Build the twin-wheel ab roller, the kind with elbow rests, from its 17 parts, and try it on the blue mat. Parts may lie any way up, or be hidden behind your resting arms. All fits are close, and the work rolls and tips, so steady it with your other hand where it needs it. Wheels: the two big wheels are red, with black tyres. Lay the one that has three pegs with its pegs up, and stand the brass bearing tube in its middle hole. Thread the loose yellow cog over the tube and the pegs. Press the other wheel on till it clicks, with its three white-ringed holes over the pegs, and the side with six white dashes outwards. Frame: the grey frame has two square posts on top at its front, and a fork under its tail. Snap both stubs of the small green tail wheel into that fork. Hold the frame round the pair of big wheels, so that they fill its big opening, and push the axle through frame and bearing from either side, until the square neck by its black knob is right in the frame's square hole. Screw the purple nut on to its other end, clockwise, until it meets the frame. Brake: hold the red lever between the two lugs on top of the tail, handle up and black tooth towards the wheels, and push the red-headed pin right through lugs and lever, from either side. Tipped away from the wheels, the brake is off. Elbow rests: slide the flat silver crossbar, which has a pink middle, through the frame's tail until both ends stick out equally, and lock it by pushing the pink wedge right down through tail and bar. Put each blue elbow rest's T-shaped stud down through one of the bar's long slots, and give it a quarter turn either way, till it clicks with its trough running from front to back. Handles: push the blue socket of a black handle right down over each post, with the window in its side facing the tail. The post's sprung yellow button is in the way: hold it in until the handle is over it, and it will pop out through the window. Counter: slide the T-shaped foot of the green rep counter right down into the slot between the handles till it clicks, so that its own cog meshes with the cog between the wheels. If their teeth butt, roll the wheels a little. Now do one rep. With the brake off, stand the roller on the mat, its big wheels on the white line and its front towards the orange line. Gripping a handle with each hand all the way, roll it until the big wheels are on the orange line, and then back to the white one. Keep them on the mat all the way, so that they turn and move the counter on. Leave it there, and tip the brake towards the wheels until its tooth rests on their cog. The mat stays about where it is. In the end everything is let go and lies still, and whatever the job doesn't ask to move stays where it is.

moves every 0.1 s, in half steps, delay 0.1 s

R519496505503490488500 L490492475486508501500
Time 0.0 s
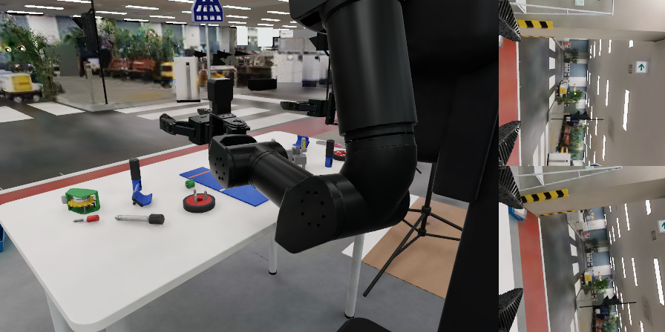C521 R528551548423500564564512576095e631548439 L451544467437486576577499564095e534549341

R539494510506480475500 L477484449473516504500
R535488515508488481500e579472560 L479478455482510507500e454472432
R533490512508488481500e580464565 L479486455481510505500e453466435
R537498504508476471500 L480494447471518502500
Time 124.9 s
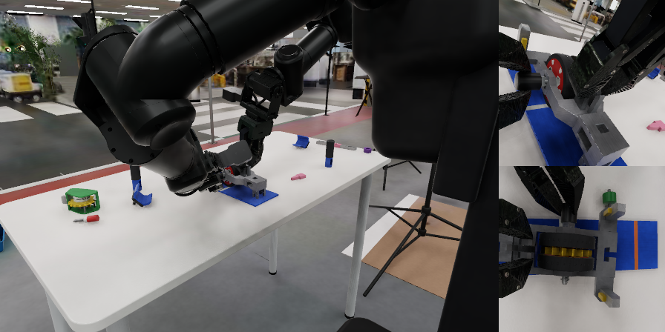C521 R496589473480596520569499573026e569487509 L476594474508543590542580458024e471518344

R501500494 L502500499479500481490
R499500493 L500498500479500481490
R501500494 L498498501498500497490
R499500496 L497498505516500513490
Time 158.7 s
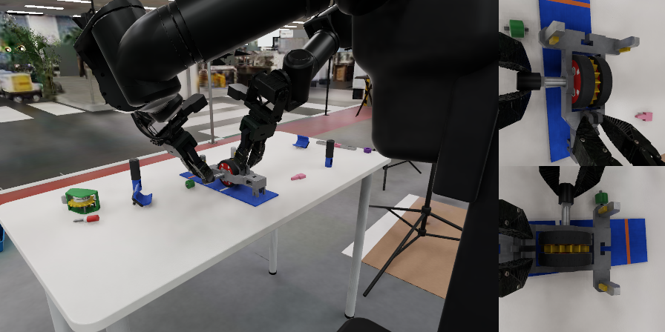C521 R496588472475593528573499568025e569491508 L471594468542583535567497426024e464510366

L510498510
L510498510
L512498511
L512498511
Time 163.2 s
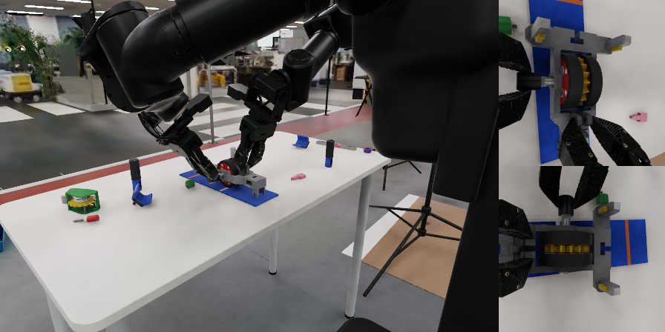C521 R496588472475593528573500568025e569491508 L474594470543583536568497426024e464511368

L498500501503498495490
L498500501
L498500501
L500500503
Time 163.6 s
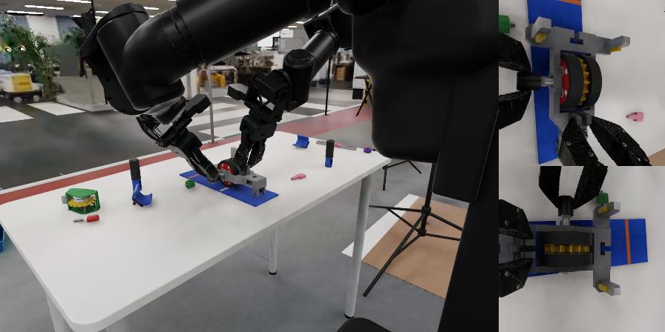C521 R496588472475593528573499568025e569491508 L474594470545581538568497427024e464512368

L502498506
L501498504
hold
hold
hold
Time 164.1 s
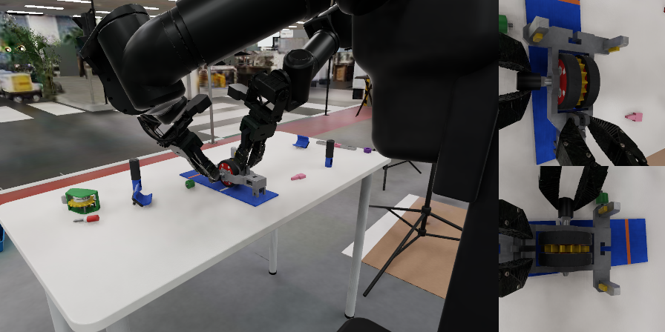C521 R496588472475593528573499568025e569491508 L475594471545581538568496427024e465512368

L502498503
L506498508
L509500511
L510500510
L510500510
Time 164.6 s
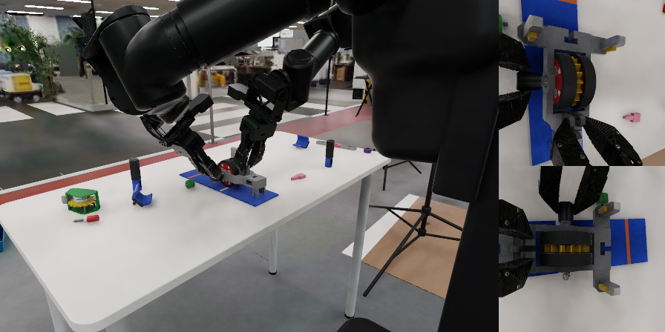C521 R496588472475593528573499568025e569491508 L476594472545581538568496427024e465512369

L509500511
L505500506
L504498505
hold
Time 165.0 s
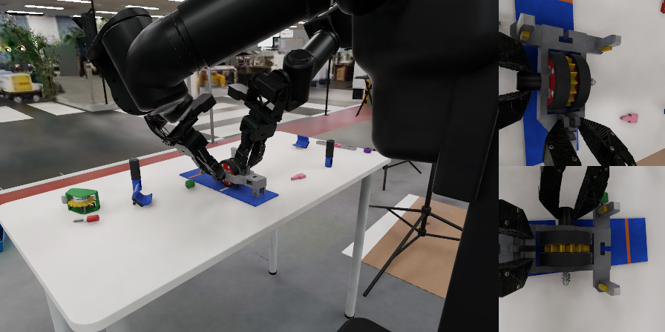C521 R496588472475593528573499568025e569491508 L478594474545581538568496427024e465512370

hold
R500500500500500500514 L500500500498500501514
R500500500500500500511 L500500500498500501511
R500500500500500500509 L500500500500500500509
R503504500 L495504497
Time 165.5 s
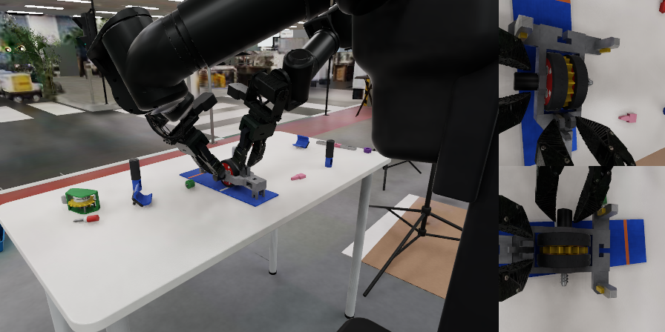C521 R496587472474593528573500568032e569491508 L478594474545581538568497427032e465512371

R503504500 L495504497
R503502500 L496504495
R503502500 L498504497
hold
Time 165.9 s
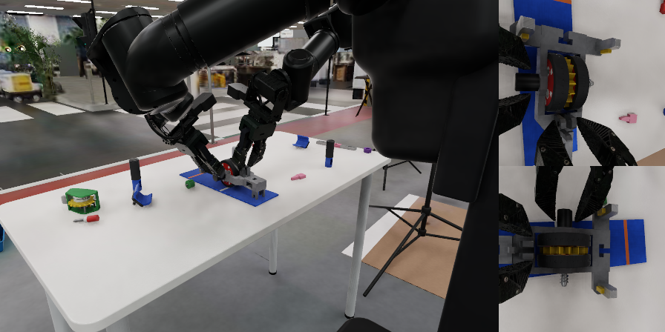C521 R496587472475593528573500568034e569491508 L478594474545581538568496427033e465512370

hold
R517456489499498506500 L487476487
R530412476499494511500 L474452477
R539418497497490518508 L476458489
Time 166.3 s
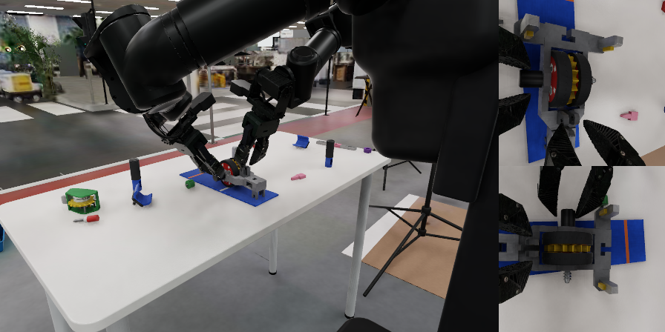C521 R498582470473592528572501569034e572489510 L477592472545581537568495427033e464511369

R547446524496490521508 L490480503
R564468541498492520507 L501496502
R541482526499494511500 L501496502
R542494533499494508500 L501496502
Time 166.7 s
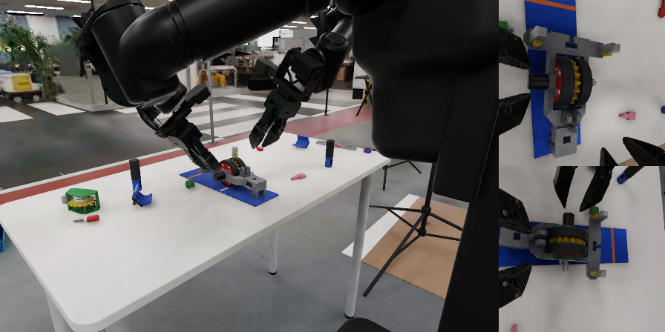C521 R507572474458588523566512574041e588484518 L475588471545581537568496427033e463509367

R544496542500490513500
R563502557500492513500
R545500541500496510500
R545500541502496506500
